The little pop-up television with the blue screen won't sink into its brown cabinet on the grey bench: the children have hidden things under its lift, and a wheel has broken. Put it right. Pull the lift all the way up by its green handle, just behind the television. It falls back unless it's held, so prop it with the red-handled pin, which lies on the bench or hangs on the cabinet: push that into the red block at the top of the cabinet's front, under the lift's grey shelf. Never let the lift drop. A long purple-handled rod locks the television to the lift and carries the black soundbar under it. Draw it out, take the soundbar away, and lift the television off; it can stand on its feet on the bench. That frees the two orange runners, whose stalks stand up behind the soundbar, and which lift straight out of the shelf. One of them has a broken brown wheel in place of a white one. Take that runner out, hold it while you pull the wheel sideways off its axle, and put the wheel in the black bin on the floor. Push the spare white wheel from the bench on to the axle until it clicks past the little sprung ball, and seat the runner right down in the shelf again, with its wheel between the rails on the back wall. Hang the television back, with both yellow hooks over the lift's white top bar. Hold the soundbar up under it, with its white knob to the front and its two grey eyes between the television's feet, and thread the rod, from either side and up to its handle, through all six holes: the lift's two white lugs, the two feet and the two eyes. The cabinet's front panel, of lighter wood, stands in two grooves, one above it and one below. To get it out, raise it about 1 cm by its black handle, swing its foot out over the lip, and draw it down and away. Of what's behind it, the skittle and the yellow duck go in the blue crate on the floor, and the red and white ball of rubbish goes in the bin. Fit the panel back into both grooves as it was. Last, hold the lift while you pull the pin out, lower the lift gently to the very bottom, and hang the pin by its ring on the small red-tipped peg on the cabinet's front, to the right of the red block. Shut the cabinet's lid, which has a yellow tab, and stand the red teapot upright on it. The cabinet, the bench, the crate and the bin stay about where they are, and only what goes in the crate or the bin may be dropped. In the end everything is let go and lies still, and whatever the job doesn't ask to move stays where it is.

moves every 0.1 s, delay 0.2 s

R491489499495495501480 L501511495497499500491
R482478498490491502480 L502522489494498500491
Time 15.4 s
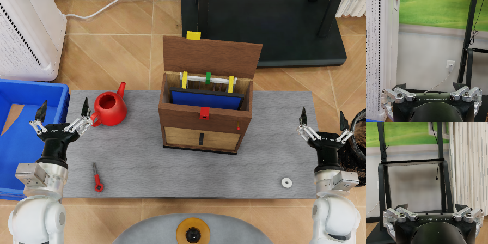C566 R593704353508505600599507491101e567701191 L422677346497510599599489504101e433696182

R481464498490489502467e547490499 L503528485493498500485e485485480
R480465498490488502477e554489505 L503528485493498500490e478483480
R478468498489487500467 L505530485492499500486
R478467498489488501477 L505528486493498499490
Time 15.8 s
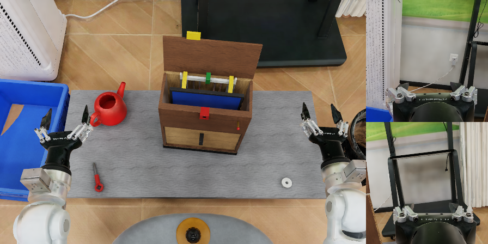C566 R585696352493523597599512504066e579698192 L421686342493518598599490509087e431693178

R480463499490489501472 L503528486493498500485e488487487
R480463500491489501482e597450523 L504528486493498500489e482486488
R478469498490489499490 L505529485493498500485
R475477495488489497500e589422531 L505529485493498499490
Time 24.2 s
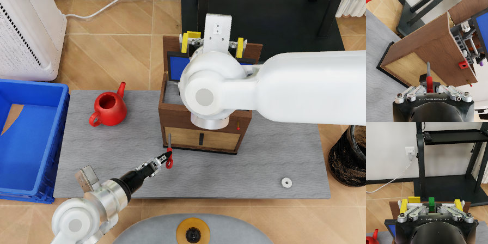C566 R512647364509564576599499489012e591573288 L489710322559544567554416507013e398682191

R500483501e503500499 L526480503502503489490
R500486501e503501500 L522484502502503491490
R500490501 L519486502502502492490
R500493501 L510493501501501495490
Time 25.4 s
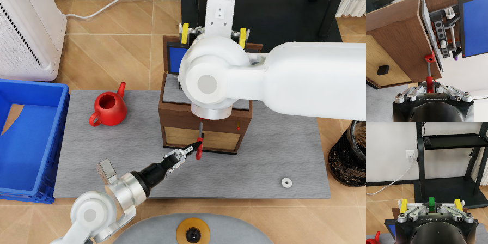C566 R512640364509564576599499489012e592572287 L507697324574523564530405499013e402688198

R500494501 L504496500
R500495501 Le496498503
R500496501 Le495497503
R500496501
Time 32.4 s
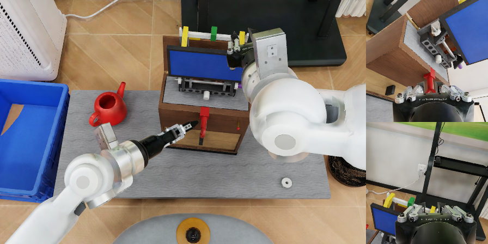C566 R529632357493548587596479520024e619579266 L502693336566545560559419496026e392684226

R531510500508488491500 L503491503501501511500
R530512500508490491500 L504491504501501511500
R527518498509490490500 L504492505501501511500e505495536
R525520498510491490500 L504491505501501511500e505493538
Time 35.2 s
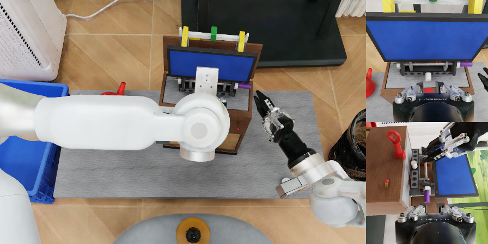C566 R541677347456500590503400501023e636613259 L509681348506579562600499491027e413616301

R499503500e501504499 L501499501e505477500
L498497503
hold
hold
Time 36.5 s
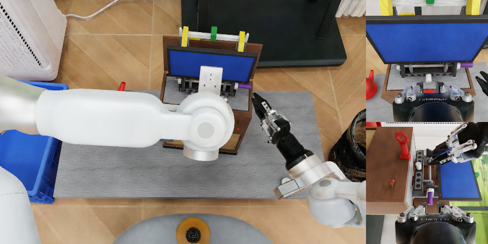C566 R540678348456500590500400500023e635615261 L509681349505578562600501491027e415610301

R491501510 L498513507e506482500
R494501507 L496506508
R494501506 L498506505
R495501506 L500506504e506490501
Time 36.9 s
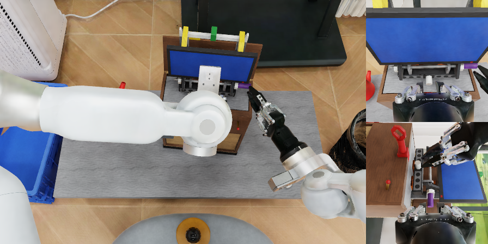C566 R537678352456499590500400499023e633615265 L509686352505579562600501491027e416607301

R494500506 L500507504e506488501
R495500505 L498505506
R495501504 L499504504
R496501502 L500503502
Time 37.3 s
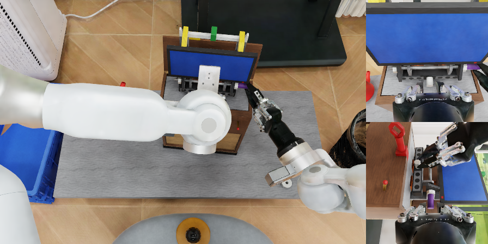C566 R536678355456499590500400499023e632615267 L509688354505578562600501491027e417604301

R497501501 L500502501e504492500
R498501500500499500477 L500502500500500501472e505491500
R498501500500499500477 L499500501500500501472
R498500499500500500486 L499501500500500500482
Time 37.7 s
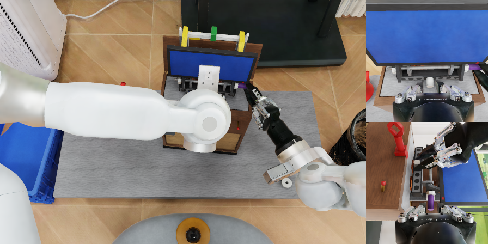C566 R536678356456499590500400499014e631615268 L509689354505578562600501491018e418603301

R498500499500500500487 L499501500500499500486
R498500499500499501487 L500501500500500500486
R498500499 L500501500500500500486
hold
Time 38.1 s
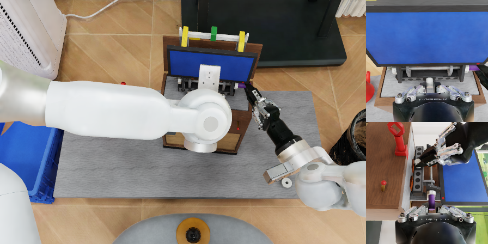C566 R536678356456499590501400500014e631615269 L509689354504578562600501491014e418602301

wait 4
R507499499 L500500500
R515500499 L500499500
R529500498
R538500497
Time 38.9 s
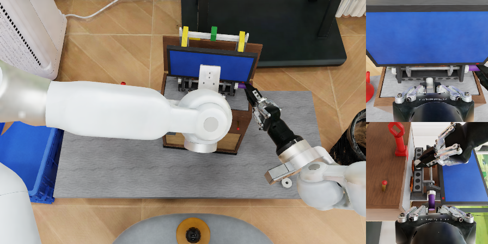C566 R537678356454499589501400499014e631615268 L509689354505578562600501491015e418602301

R500500500500500500490 L500500500
R500500500
R502500502
R499500502
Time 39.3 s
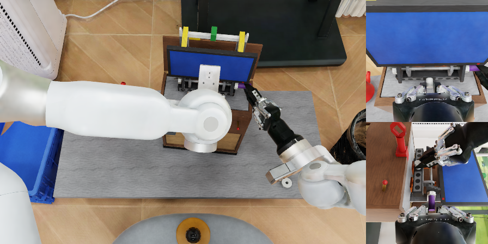C566 R536678356453499588501400499014e631615268 L509689355504578562600501492015e418602301

Re499500501
R502500502
R502500502
R503500502 L500499500
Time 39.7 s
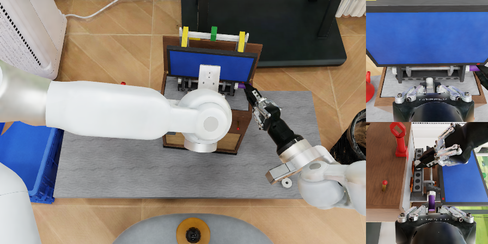C566 R535678356453499588501400499014e632615268 L509689354504578562600501491015e418602301

R504500502500500500490 L500498500
R507500502
R509500502
R508500501
R509500501 Le502493499
R510500501 Le502492499
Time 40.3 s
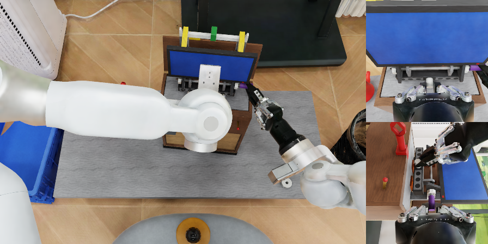C566 R537678356453499588501400499014e632615267 L509689354505578562600501491015e418602301

R509500501
R508500501
R508500500
R508500501
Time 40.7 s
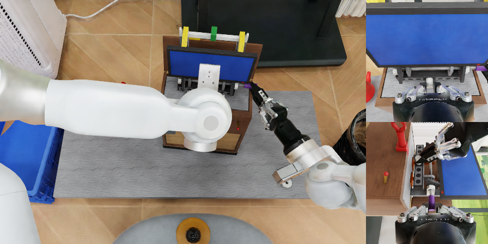C566 R540678356453499588501400499014e633614265 L509689355504578562600501492015e419600301

R505500501
R503500501
R502501501
R502501501
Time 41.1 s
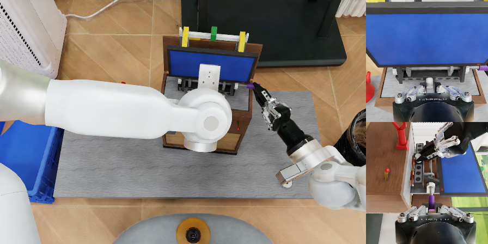C566 R541678356453499588501400499014e635614262 L509689355505578562600501491015e419600301

R502500501
R502500501
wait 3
R511500500
R520500499
R530500498
R535500497
R538500497
R537500497e513507459
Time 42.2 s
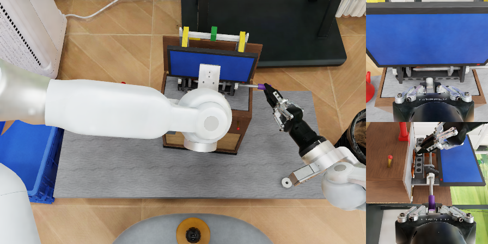C566 R552678355453499588501400499014e638613253 L509689355505578562600501491015e419600301

R537500497e512510458
R538500498
R537499498
R537500497
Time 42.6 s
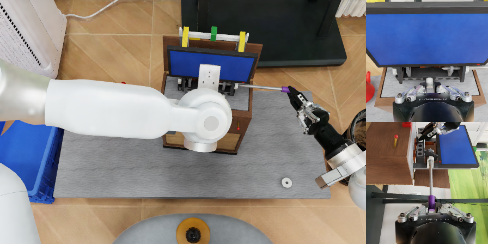C566 R566678353453499588501400499014e643616237 L509689354505578562600501491015e419600301

R536502498498501501490
R535506498496501502490
R527510499493502504490 L499499486
R520515499490503506490 L498497472
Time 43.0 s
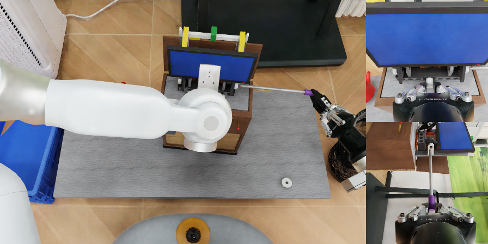C566 R581680351453501588503400502014e644620224 L509689354505578562600501491015e418600301

R515517499488503507490 L493496467
R515518499488502506490 L489494470
R514517499488502506490 L479494477499501499490
R513518500488503506490 L473493483498503498490
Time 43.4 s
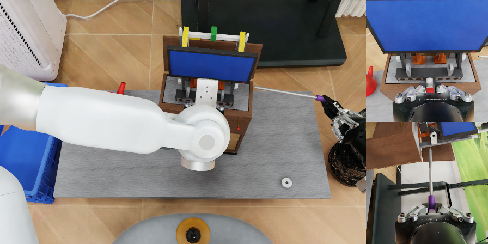C566 R588688351456512589512403519014e644622218 L506687343504578562600501492015e414599298

R510519500488503506490e500495505 L468493486498502498490
R509521501487502506490e501494509 L468494486498502498490
R505526501486501505490 L468496485498502499490
R504526502487502504490 L467498486498501499490
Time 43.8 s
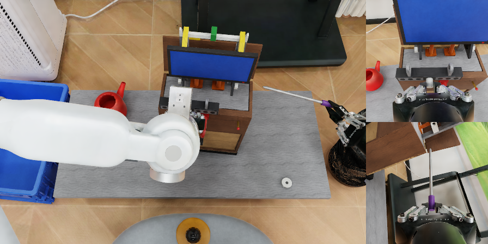C566 R594696351458524588522409536014e644622218 L494685337509580559599498488015e400598290

R501525502487501504490 L469506487497501500490
R500527502486501505490 L470513489
R500527503486502505490 L475522492498500503490
R498528502487501504490 L479529492497499504490
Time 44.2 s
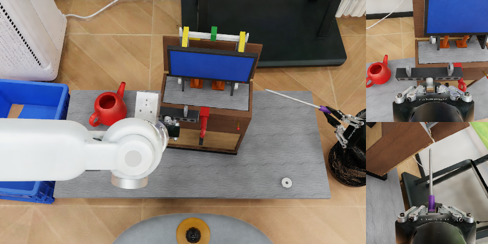C566 R596706352459538583530420551014e644620225 L482686333510581557599497487015e388600280

R498528502487501503490 L485534493497499504490
R498529501486502503490 L488536495497499503490
R497528502486503504490 L491537495497500503490
R495529501486503504490 L491537496498500503490
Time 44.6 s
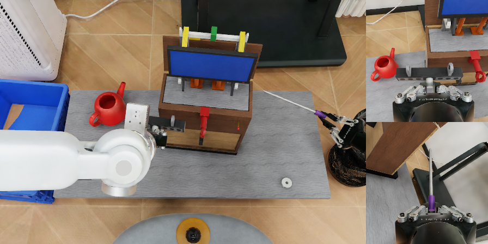C566 R597717354459550576537433564014e643618234 L475698331505583555599502487015e386604278

R495529500486503504490e495502524 L495538495498501502490e501524505
R495529500487503504490e495504522 L496539494498502501490e500526504
R494527501487503504490 L499538493499503500490
R492528500487503504490 L499538494500503500490
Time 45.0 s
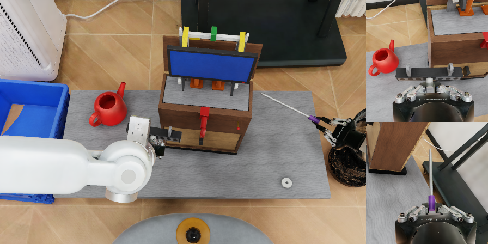C566 R596728354460561568546449573014e641617244 L474712330505584554599504485015e387611281

R492527501487504504490 L501539493499503500490
R493529500486504503490 L501539493499503500490
R492527501487504503490 L501538494500504500490e500527499
R492527501487504504490 L500538493500504500490e499529497
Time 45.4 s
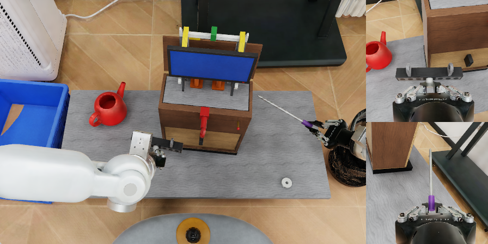C566 R594739355460571557553467578014e638618254 L475726328508583554598503480015e388620282

R492528499487504504490 L500539492499503499490
R493528500487504503490e489515520 L500538494500503499490
R492528500487504504490e489517519 L500538494500503500490
R492527502487504505490 L500539493500503500490
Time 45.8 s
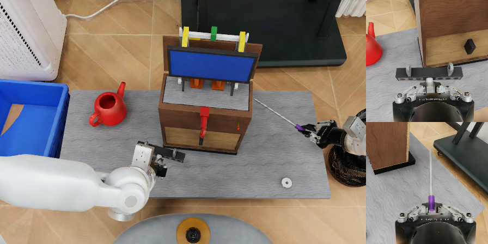C566 R592750355459579546560485579014e634622264 L477740327513582555597502474015e389629283

R495526500491503502490 L501536494500503500490e503524498
R497522500495501501490 L499532494500503500490e501522496
R497519498497500501490 L500524496
R497514499 L498520498
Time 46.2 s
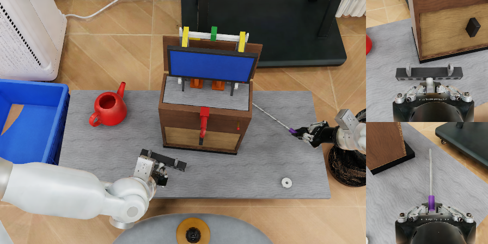C566 R590759355457582538564498577014e629627271 L478753324517582555595501469015e391636283

R496510498499500501490 L499517498
R496508499 L499515499
R496506499 L499512499500501500490
R495505498 L499510499
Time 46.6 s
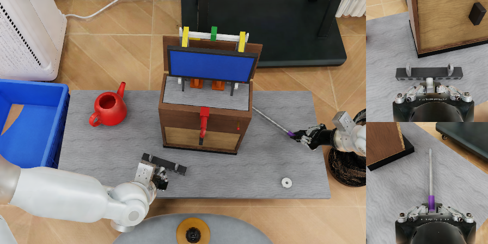C566 R590763355457583537565499576014e628630273 L478760324517582555595501469015e392641283

R495505498499500500490 L498510499
R495505499 L499509499
R496505499 L499508499
R496505499 L499507499
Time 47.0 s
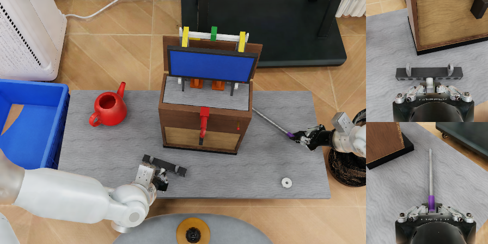C566 R590764355458583537565500576014e627631274 L478763324517582555595501468015e393642284

R496504498 L499505499
R495502499 L499503499e498504496
R496501499 L499502499
R496501499 L499501499
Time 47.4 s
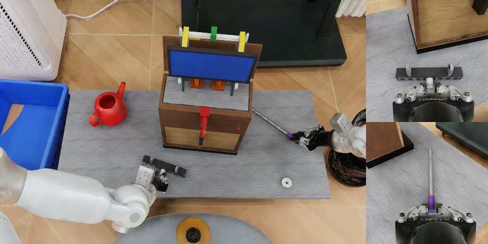C566 R590766355458583536565500576014e627632274 L478764324517582555595501468015e394643284

R496501499
R496501499
R496501499
R498501499
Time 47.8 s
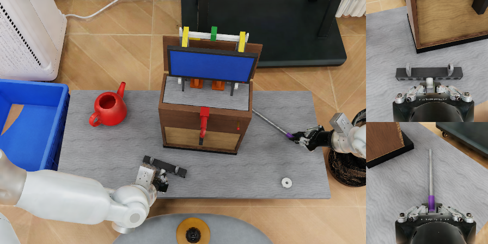C566 R590766355458583536565500576014e627632274 L478764324517582555595501468015e393644283

hold
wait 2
R499500499499500500514 L499501500499500500514
R499500499499500500510 L499500500499500500514
R505487494500500500508 L497488493500500500512
